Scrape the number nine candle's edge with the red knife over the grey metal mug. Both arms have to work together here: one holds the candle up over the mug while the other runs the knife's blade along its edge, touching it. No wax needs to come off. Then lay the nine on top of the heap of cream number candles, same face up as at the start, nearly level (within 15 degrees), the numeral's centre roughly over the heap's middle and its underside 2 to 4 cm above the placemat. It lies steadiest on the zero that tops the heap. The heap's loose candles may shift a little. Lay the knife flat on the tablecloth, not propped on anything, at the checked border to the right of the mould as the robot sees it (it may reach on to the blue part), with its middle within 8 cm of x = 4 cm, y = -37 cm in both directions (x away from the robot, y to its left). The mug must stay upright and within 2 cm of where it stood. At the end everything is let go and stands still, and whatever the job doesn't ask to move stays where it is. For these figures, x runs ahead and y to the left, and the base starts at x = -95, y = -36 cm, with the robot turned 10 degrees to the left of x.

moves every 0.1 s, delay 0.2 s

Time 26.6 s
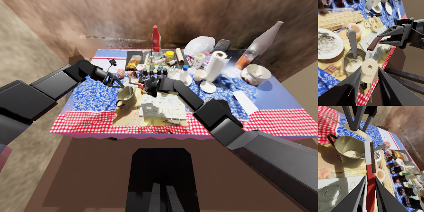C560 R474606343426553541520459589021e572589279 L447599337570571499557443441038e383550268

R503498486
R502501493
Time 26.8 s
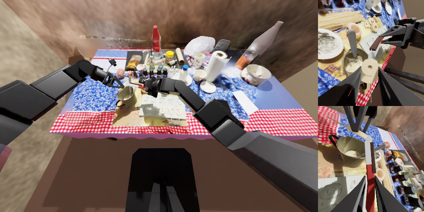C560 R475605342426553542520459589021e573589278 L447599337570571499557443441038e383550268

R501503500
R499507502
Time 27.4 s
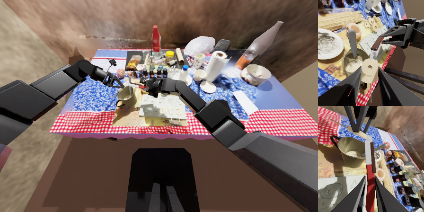C560 R475606342424551541521460589021e573589278 L447599337570571499557443441038e383550268

R492509499
R499504499
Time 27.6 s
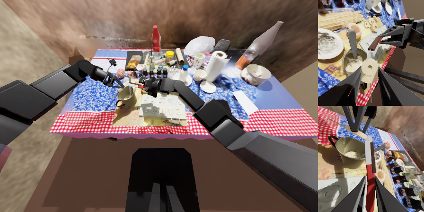C560 R473607343424551541521460589021e572589279 L447599337570571499557443441038e383550268

R505499499
R507496498
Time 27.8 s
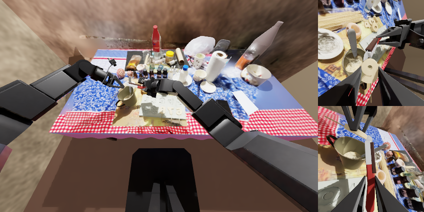C560 R472608343425551541521460589021e571589279 L447599337570571499557443441038e383550268

R507496495
R506495493
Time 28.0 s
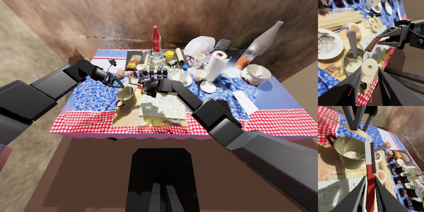C560 R472608343425552541520460589021e571589279 L447599337570571499557443441038e383550268

R505496491
R505497489
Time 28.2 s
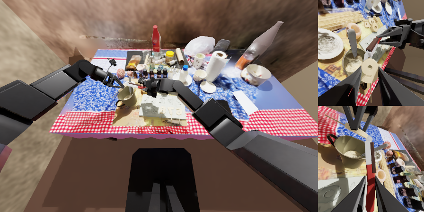C560 R473607343426553541520459589021e572589279 L447599337570571499557443441038e383550268

R504498489
R502499491
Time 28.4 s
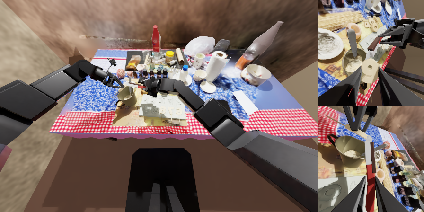C560 R474606342426553542520459589021e573589279 L447599337570571499557443440038e383550268

R501501492
R500501493
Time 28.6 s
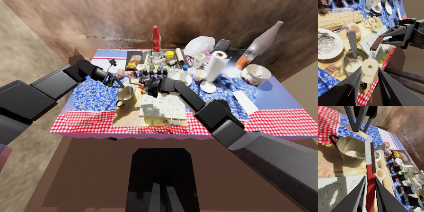C560 R475606342426553542520458589021e573589278 L447599337570571499557443440038e383550268

R500501493
R501501493
R500502494
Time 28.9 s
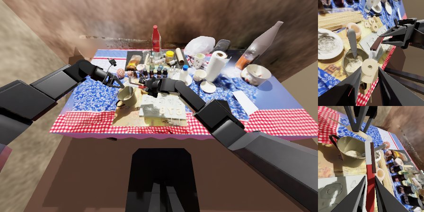C560 R475605342426553542520459589021e573589278 L447599337570571499557443441038e383550268

R500502496
R500501498
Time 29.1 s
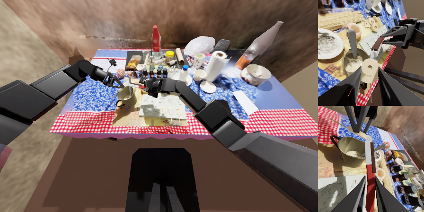C560 R475605341425552541521459589021e574590278 L447599337570571499557443441038e383550268

R500501498
hold
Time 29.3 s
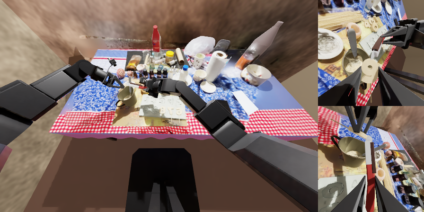C560 R475605341425552541521459589021e574590277 L447599337570571499557443441038e383550268

hold
R506500506
R513500512499500499490
R526501506497501497490
R536501500496502495490
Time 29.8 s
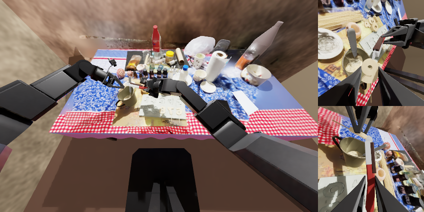C560 R476605340424551540520460590021e575590277 L447599337570572499557443441038e383550268

R537500498497502495490
R535498494497502496490
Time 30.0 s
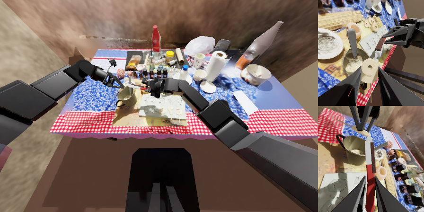C560 R479606339425555536517463591021e578589277 L447599337570571499557443441038e383550268

R533497489496501496490 Le499493503
R537497487496501496490 Le499493503
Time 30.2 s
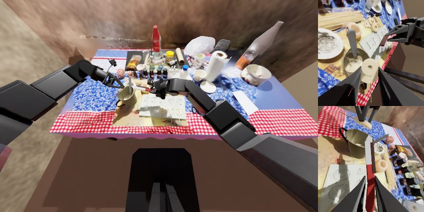C560 R486607337427559535516466593021e583589275 L447599337570571499557443441038e383550268

R527499497498503497490 L497501499
R526498497498503497490 L496502498
